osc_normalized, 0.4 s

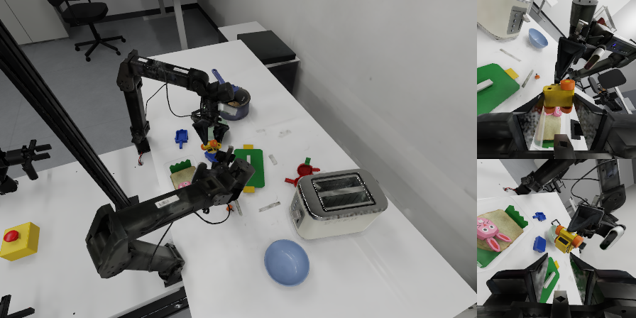R 251 -75 183, 11 94 -32, 53 22 82, 38. L 254 -17 194, -27 -86 -44, -75 -10 65, 54. Camera 123 -568 798, 24 58 -78, 92 -39 0

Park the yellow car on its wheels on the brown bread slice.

[-0.119, -0.023, 0.228, 0.418, -0.035, -0.059, 0.12, -0.099, -0.004, 0.350, -0.340, -0.202, 0.005, 0.69]
